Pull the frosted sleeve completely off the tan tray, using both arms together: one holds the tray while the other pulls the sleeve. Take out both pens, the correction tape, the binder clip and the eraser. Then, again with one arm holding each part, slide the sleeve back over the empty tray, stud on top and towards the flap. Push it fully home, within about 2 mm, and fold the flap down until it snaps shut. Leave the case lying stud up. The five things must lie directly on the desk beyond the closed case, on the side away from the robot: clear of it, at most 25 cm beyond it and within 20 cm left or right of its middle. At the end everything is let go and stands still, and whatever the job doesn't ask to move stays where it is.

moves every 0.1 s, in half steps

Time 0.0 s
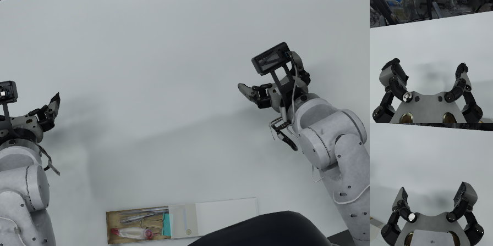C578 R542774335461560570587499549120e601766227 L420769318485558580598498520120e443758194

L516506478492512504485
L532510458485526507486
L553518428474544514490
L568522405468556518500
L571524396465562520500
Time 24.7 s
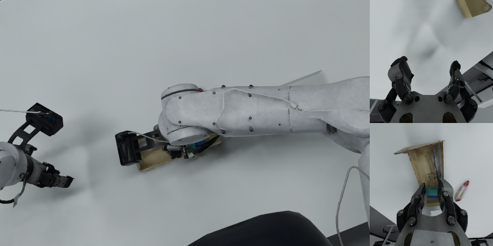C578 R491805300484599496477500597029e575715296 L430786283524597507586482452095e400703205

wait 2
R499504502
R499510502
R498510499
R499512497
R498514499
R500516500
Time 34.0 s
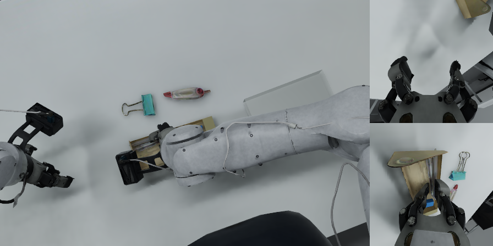C578 R487810302474593526470467589013e576722294 L430786283524597507586482452095e400703205

R498516499
R501514498
R501510498
R498510499
R499508496
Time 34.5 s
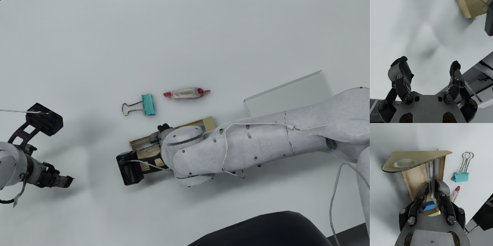C578 R487813302474593526470467589013e576723293 L430786283524597507586482452095e400703205

R500504494
R503500486494498498500
R505500480487498495500
R503500486489500496500
R499496502487502495500
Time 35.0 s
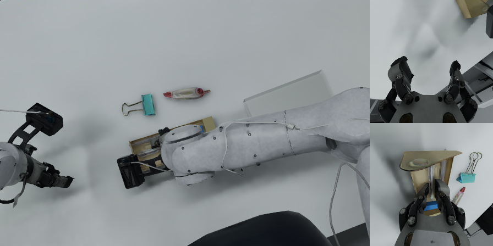C578 R488814299476595520469473591013e576723293 L430786283524597507586482452095e400703205

R498494506481500493500
R494496511481500493500
R494502511481502493500
R495506507489502496500e491512495
R496506505e498514495
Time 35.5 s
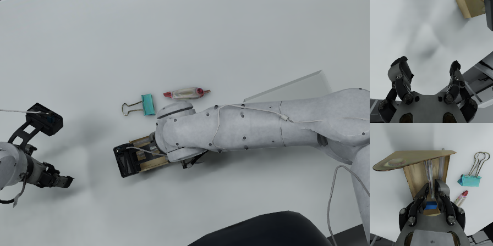C578 R488814301481598506468488594013e573723293 L430786283524597507586482452095e400703205

R497506497
R499504496
R501504496
R501504496
R499504496
R499504496
R501504496
R501504496
R499504496497500501494
R499504496497500501494
R501504498498500499491
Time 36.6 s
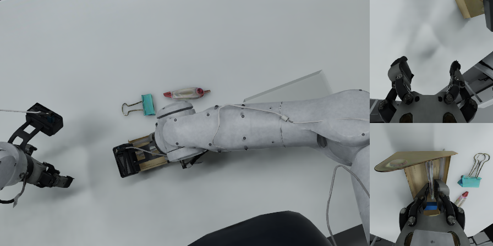C578 R487814301481598505468489594011e573724293 L430786283524597507586482452095e400703205

R501504498498500499495
R501504498498500499495
R501502498500500500495
R501502498
R501504496
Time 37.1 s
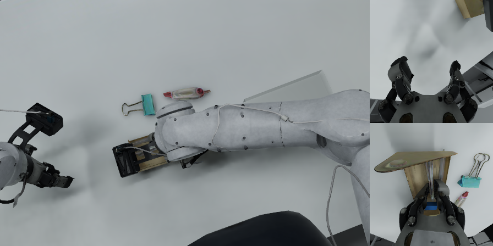C578 R487814301481598505468489594010e573724293 L430786283524597507586482452095e400703205

R503504497
R503504497
R501502498
R501502498
R503502499
R503494499
R505484498
R506460500
R504438506
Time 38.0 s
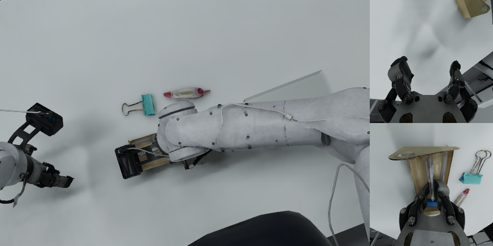C578 R489811299482598504468490594010e575723293 L430786283524597507586482452095e400703205

R504430537501504503490
R507434564503510503490
R507460600506516502490
R505484618506520502490
R504498627506524502490e480510495
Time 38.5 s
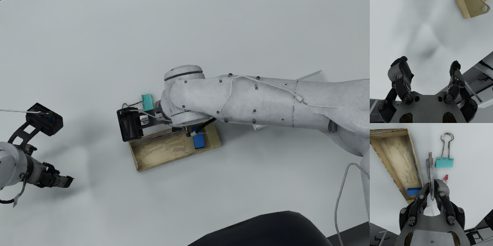C578 R491802320482598509479487597010e576718295 L430786283524597507586482452095e400703205

R503498624506522502490e473512493
R502520607504520501490
R501536598504518501490
R500554555502510501490
R498564523
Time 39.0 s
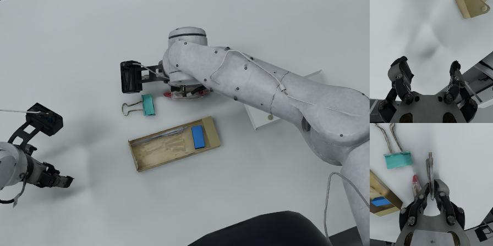C578 R492810341482597514492484598010e566722292 L430786283524597507586482452095e400703205

R498548499
R500524500
R497504503
hold
R496498501
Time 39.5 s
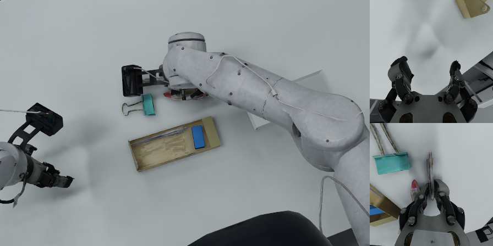C578 R492815341483597514492485598010e563724290 L430786283524597507586482452095e400703205

R497498501
R497496501
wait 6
R500500500500500500514
R500500500500500500507
R500500500500500500505
hold
hold
hold
hold
R500476500
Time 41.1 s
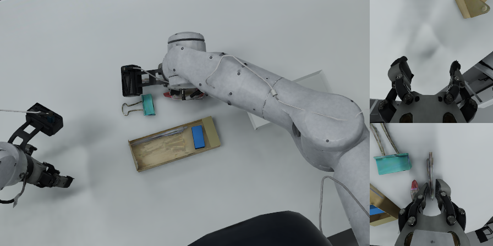C578 R492815341482597514492484598017e563724290 L430786283524597507586482452095e400703205

R500450500
R494434470511494504500
R491432435523488506500
R488466390531480507500
R487498370538476507500
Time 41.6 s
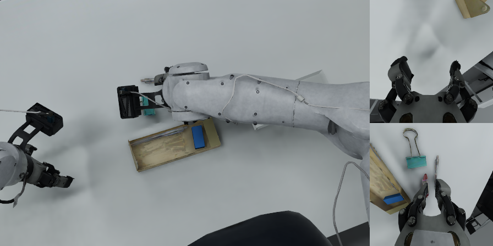C578 R490801329477592532486465592017e578721294 L430786283524597507586482452095e400703205

R490520356534474506500e537542486
R491522359532474505500e519548481
R495518394521482505500
R497516425512488502500
R501508468506496500500
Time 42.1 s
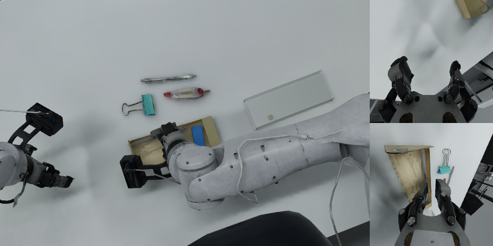C578 R488804305467582547475444579017e582728292 L430786283524597507586482452095e400703205

R502506484
R503504499
R503502499
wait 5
R503508503502500501493
R505516504502500501493
R506516502500500500495
